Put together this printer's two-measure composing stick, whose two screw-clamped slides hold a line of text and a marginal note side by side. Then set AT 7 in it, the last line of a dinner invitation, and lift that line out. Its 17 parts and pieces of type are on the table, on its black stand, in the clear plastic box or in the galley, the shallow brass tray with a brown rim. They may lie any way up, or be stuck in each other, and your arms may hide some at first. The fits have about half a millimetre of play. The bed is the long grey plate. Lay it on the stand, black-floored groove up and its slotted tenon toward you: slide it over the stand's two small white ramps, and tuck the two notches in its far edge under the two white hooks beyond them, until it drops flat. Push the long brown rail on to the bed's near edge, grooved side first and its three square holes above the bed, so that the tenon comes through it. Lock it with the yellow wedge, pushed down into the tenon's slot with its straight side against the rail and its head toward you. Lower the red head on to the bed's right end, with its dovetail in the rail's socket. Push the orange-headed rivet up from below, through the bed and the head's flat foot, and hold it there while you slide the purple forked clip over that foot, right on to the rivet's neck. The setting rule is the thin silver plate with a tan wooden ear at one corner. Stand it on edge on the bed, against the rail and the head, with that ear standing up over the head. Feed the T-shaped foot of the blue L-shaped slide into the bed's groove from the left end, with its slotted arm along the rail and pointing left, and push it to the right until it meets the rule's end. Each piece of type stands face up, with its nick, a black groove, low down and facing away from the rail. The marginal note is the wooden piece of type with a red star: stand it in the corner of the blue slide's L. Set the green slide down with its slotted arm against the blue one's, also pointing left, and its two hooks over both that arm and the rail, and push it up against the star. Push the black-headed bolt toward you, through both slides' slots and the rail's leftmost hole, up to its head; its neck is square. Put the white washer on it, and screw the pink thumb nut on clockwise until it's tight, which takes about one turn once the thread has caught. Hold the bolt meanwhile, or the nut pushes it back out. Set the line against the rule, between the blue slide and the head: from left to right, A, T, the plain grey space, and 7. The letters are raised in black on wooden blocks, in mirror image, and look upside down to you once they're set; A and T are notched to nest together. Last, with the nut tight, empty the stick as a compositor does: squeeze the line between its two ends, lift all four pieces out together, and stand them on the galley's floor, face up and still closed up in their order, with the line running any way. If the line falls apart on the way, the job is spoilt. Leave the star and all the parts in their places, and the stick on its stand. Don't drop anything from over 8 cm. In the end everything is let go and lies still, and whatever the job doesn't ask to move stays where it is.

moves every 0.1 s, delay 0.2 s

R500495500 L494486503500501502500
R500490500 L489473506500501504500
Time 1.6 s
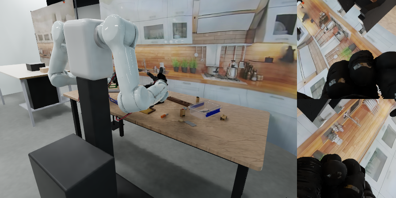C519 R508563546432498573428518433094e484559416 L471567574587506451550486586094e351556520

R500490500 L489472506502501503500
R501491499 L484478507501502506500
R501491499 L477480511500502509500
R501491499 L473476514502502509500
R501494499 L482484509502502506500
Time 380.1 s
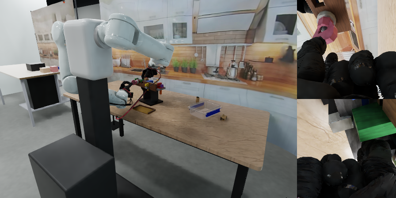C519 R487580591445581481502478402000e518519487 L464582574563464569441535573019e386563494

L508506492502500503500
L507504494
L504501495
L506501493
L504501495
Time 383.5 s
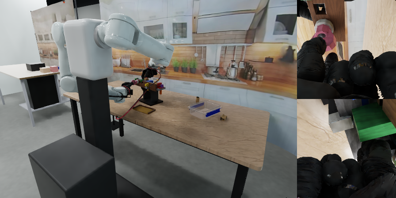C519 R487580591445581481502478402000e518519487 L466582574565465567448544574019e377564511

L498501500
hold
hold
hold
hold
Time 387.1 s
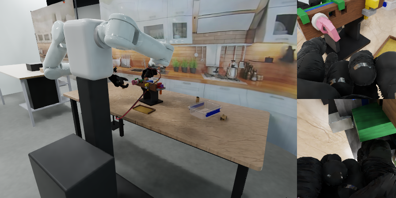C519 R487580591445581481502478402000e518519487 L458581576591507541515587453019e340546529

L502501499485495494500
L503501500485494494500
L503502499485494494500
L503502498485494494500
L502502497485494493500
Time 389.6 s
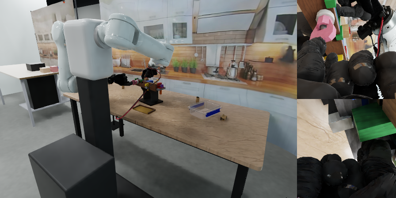C519 R487580591445581481502478402000e518519487 L464580570579536549560467427019e382563497

hold
L502501503501500500500
L505501505
L507501507502500500500
L507501506503500500500
L507501506e496501509
L506501505502500500500e495501509
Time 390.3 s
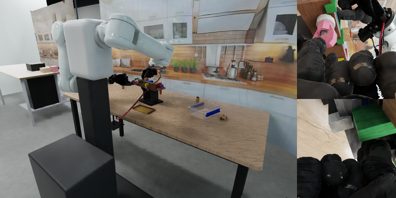C519 R487580591445581481502478402000e518519487 L466580572579535550561469427019e382564499

L504501503
L504503501501500500491
L504505501501500501491
L504506500500501500491
L504505499500501500495
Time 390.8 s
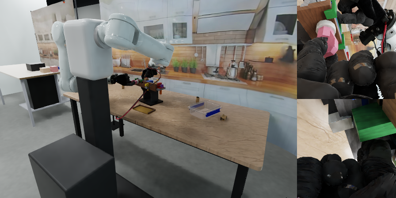C519 R487580591445581481502478402000e518519487 L468582574578534552561471427013e382564501

L502503499500500500496
L502502499
L501502499
L501502499
L501502499
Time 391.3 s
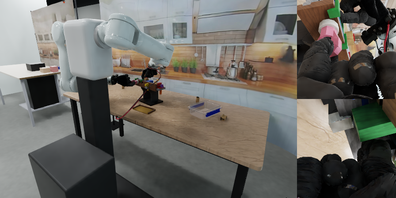C519 R487580591445581481502478402000e518519487 L469582574579534551561470426007e382564501

L501502499
L501502499
L501502499
L501502499
L501502499
L501502499
L501502499
L501502499
L501502499
L501502499
L501502499
L501502499
L501502499
L501502500505500506498
L501502500511499511498
L500501499513499513498
L500500499513499513498
L500500499513499513498e480499502
L500500499513499513498e477499505
L500500498513500513498
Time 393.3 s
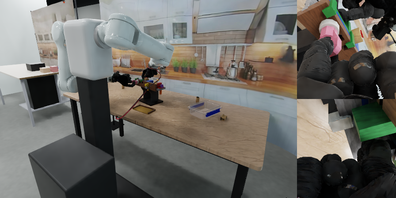C519 R488580591445581481502478402000e518519486 L469582575569538562566501425006e379564500

L500500498513500512498
L500500499513500512499
L500500499513500512499e486498507
L500500499514501512499e485498509
L500501499514501512499
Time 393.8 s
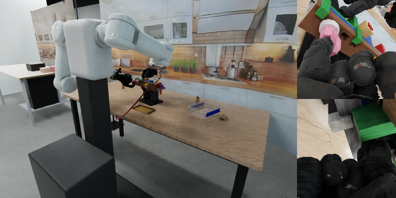C519 R488580591445581481502478402000e518519486 L469582575560536572563534430006e372563501

L500500499514500512499
L500500499514500512499
L501501499513501512499
L501501499513501512499
L501500499513501512498
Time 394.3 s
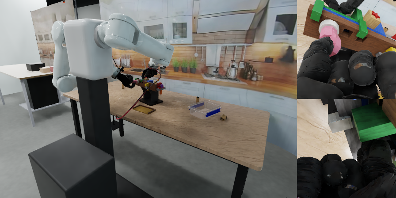C519 R488580591445581481502478402000e518519486 L468582576552527581550567445007e368563505

L501501499513501512498
L501501499508501507497
L501501499
hold
hold
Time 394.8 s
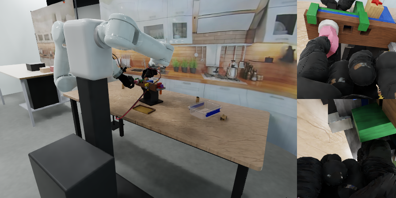C519 R488580591445581481502478402000e518519486 L468582576549522585541580456009e368563507

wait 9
L500501499503500504495
L500501500507500507495
L500500500509500508495
L500500500509500508494
L500501500505500505493
L500501501501501502492
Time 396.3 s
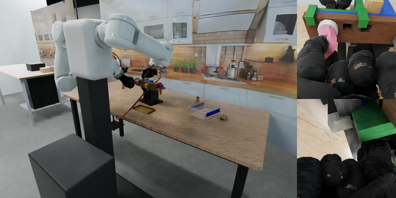C519 R488580591445581481502478402000e518519486 L468582576546517587532588466012e368563508

L500501501500501501492
hold
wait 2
R502499503
R504498505
R504489505
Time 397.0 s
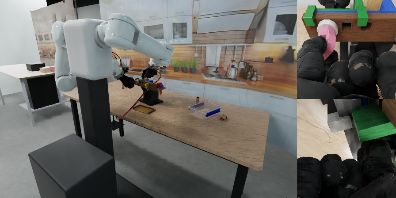C519 R488580591445581480503478402000e518519487 L468582576546517587531589466013e368563509

R505480504
R505474505
R506473506
R509475505
R511476505
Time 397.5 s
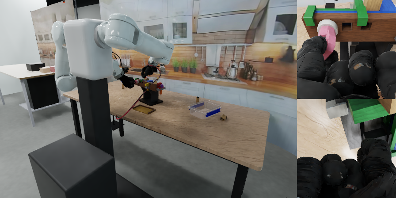C519 R487572592445581479505478403000e519517488 L468582576547517587531589467013e368563510

R510484504
R508493503
R507498502
R507498502
R508499502
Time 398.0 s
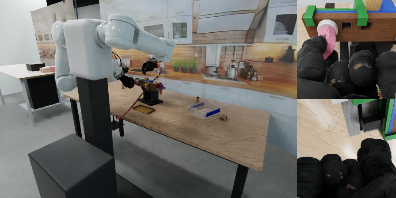C519 R487567592445581479504478403000e520514488 L468582576547517587531589467013e368563510

R508498502
R506498502
R504499502
R502500501
hold
hold
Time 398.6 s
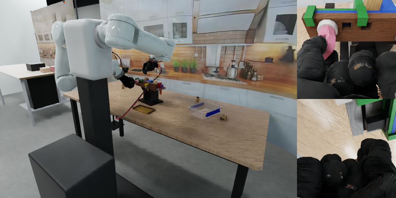C519 R489566593445581480503478402000e520514488 L468582576547517587531589467013e368563510

hold
L501500501
L502500503500502500492
L502500503500503500492
L502500503500503500492
L503500503
L503500504500503500492
L503500503500503500492
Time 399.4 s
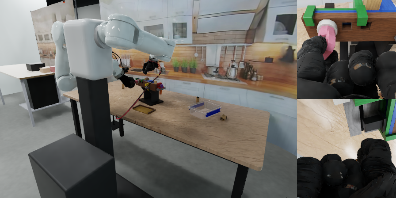C519 R489566593445581480502478402000e520514488 L469582578550517585529589465013e368563512

L503500503500503500492
L502500502
hold
hold
hold
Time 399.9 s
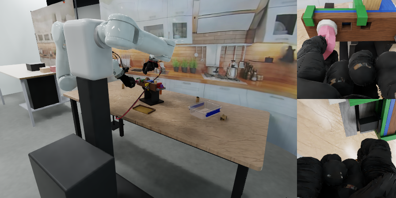C519 R489566593445581480502478402000e520514488 L470582579553517583528589464013e369563514

L504499498500500500521
L506497496500500500521
L505497496500500499513
L504496498
L501497497
L499496496
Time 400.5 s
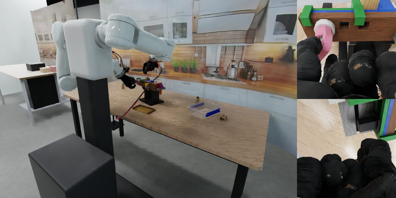C519 R489566593445581480502478402000e520514488 L471582579553517583528589464027e369563513

L496495494
L493495493
L495496495
L495496496
L495495496e492498503
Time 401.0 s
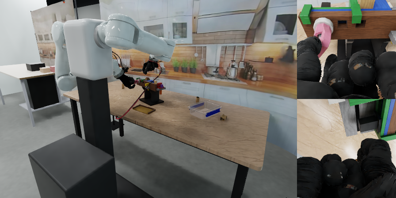C519 R489566593445581480502478402000e520514488 L469581576553517583528589464027e367562512

L494495496e491498504
L495495495
L496495494
L497495495
L499496497
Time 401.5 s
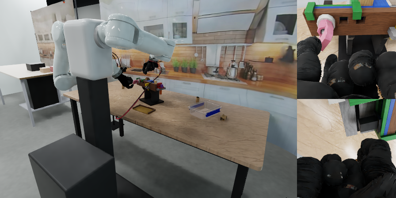C519 R489566593445581480502478402000e520514488 L466580574553517583528589464027e363561512

L500497499
L500497499
L500497499
L500498500
hold
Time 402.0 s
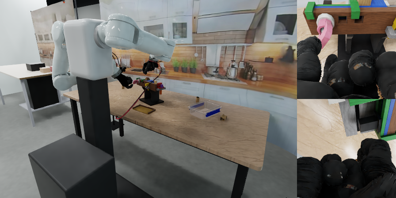C519 R489566593445581480502478402000e520514488 L466580574553517583528589464027e362561513

hold
L492499513503505504500
L484500525506509509500
L486499523506505507500
L487500522506507507500
L484502525508512510500
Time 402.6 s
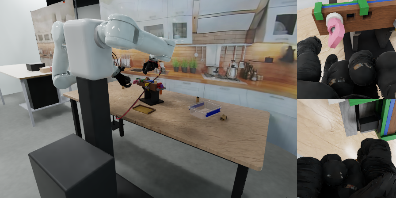C519 R489566593445581480502478402000e520514488 L461579580558516580519593468027e358559519

L479500532510511512500
L481500529510511512500e480481533
L482500527510512512500e481478533
L482501526510513512500
L484501525509512512500
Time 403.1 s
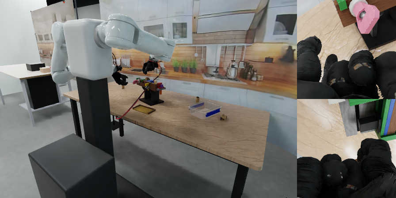C519 R489566593445581480502478402000e520514488 L453580592572517568494598481027e351552531

L484500525509512512500
L485500524509512512508
L484501524509512512508
L485500523509512511500e490478520
L485500523509512512500
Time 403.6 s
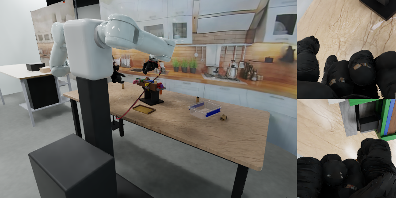C519 R489566593445581480502478402000e520514488 L446580604582524553471596501033e345542542

L485501522510512512500
L486500522510512512500
L485501521509512512500
L486500522509512512500
L485501521508511512500
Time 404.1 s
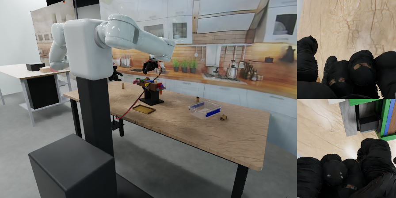C519 R489566593445581480502478402000e520514488 L438580616586535537454584529034e341532551

L486501521508511511500
L486501522509512512500e496475515
L486501521509512512500e497474515
L485500523509512512500
L486501523509512512500
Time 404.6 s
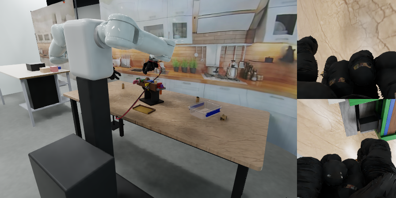C519 R489566593445581480502478402000e520514488 L432580625585546525448569550034e340524556

L488503523509511512500
L489504523508511511500
L491505524508511511500e506488511
L491505525509511512500e507489511
L493505526509512512500
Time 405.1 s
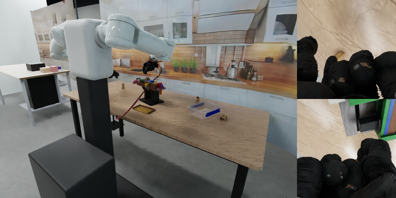C519 R489566593445581480502478402000e520514488 L427583636578561515449548572034e341518560

L494506526509512511500
L497508526508511510500
L499510526508511511500
L501512527509512511500
L502514527508512511500
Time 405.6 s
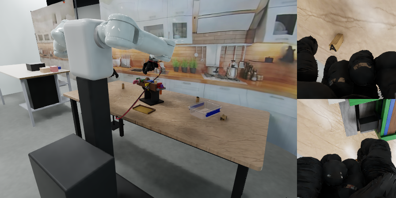C519 R489566593445581480502478402000e520514488 L424586649566574510460524589034e347516565

L501514526507510510500
L502511524507508508500
L502510520506507507500
L502509515504505505500
L501507512502504504500
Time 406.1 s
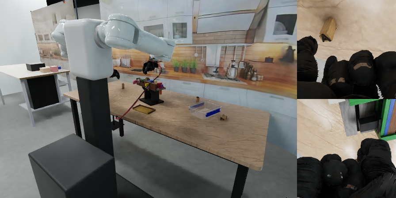C519 R489566593445581480502478402000e520514488 L425593662554584509476504597034e357519569

L501505510502503503500
L501504509502502502500
L501504507502502502500
L500504507502502502500
L501503507502502502500
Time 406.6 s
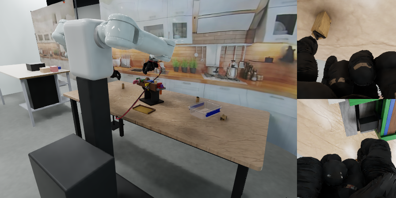C519 R489566593445581480502478402000e520514488 L425596667550586509482500598034e363520571

L501503507501502502500
L501502505
L500501502
hold
hold
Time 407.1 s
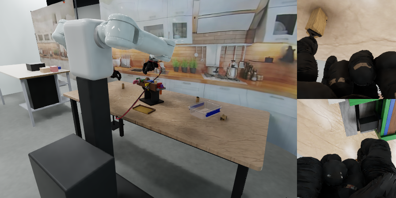C519 R489566593445581480502478402000e520514488 L425597669549587509484499599034e366521571

hold
L506510501
L510518502501501501500
L511518501
L508515501500501500500
L506512501
L505511500
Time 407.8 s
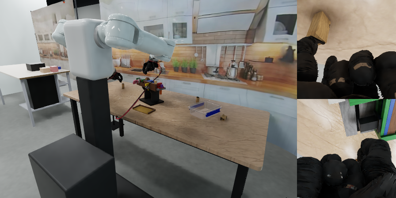C519 R489566593445581480502478402000e520514488 L429603670549587509486498599034e373524571

L503508500
L503506500
L503506501
L504507500
L502504500
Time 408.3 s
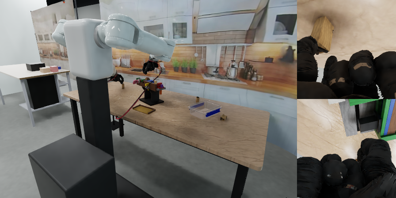C519 R489566593445581480502478402000e520514488 L431607670549587509486498599034e378527570

L502504501
L502505501
L502503500500501500493
L501500500500501500493
hold
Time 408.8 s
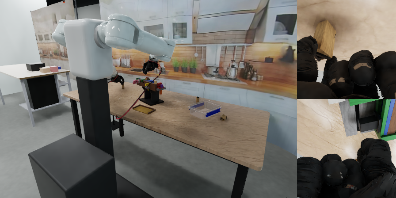C519 R489566593445581480502478402000e520514488 L433609670549587509486498599033e382528570

hold
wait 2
L500500501500500500493
L500500500500500500493
hold
hold
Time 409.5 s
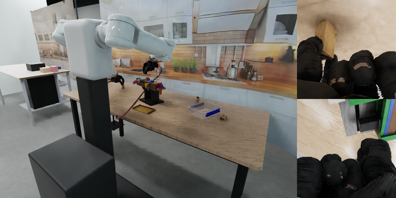C519 R489566593445581480502478402000e520514488 L433609670549587509486498599024e382528570

hold
hold
L499501501500500500480
L499500501500500500480
L500500500500500500481
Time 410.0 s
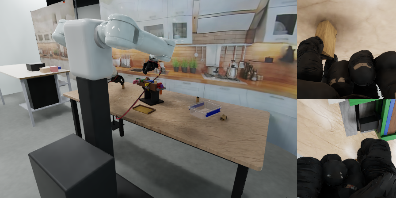C519 R489566593445581480502478402000e520514488 L432609670549587509487498599024e381527570

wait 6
L500491500
L500483500
L500477501
L501476501
L501485501
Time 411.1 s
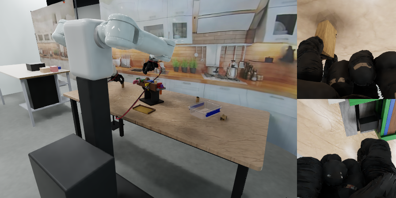C519 R489566593445581480502478402000e520514488 L432604670548587508487498599024e378526571

L501493501
L501498500
hold
hold
hold
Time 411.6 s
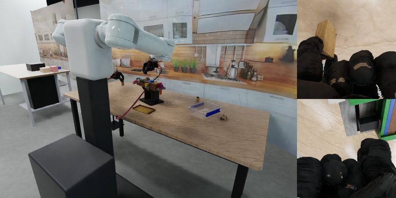C519 R489566593445581480502478402000e521513487 L432600670549587508487498599024e372522572

hold
R500481500501500500500 L501480501500502500490
R500462500503501500500 L500461501500504500490
R502445501505502500500 L499445503502506500490
R502442500505502500500 L499442502502507500490
R502440500505502500500 L500440502501508500490
R501440500506503500500 L501439501501509500490
R503440497506503499514 L507441494502509500490
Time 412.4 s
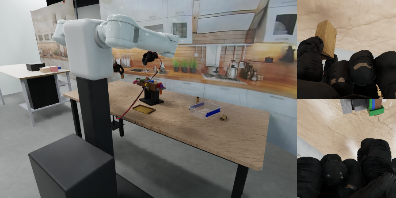C519 R489542593444582487500484401000e525506484 L433576670549587502498498600024e362513573

R503441493506503499512 L512445485502509500490
R506455484506503500519e512496483 L518463477501509499490
R507470476505502500513e514503476 L520479475501507499490
R508479473504502500506 L520489472501507500490
R505487482 L513493482501505500490
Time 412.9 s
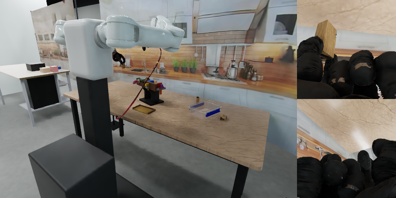C519 R491517587444583498494494400020e530500477 L439555661549587497512497599024e355504573

R507494478502501500513 L512497482500504501490
R509498469503502500513 L516499476500506501490
R512498465504502500506 L522500470501508500490
R507500476 L513501480501505500490
R507501476502502500513 L513502480500505501490
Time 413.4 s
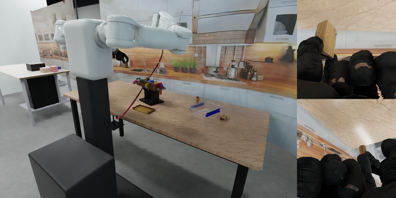C519 R495513573444583505492500400032e537502462 L449552648548587492524496597024e353503572

R508501469503502500513 L517502475500506501490
R511501464504502500506 L522501469500507500490
R507501476503502500500 L515501479500505500490
R507504476502502500513 L515502480500505500490
R508506469503502500513 L518502474500507501490
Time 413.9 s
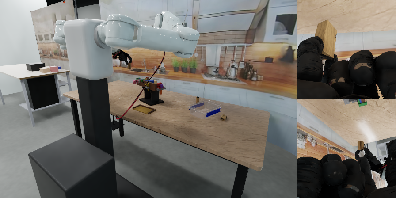C519 R498513561445583511489505401044e540504446 L456552638547587488532496595024e353504572

R511508464503503500506 L523502468500508501490
R507506475 L515501479501505500490
R505515481502501500513 L515500480501505500490
R505523480503501500513e493505467 L518501475500506500490
R507531475501502500505 L523502468500508500490
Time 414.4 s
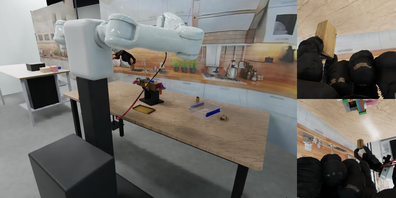C519 R501515548445581518486512402063e539504429 L464552627545588484541495591024e354504572

R504521483 L515501479500506500490
R502526491501502500500 L514502479500505501490
R500533496503502500500 L518501474500506501490
R499542493501501501500 L523500467500508500490
R499529495 L515500480501505500490
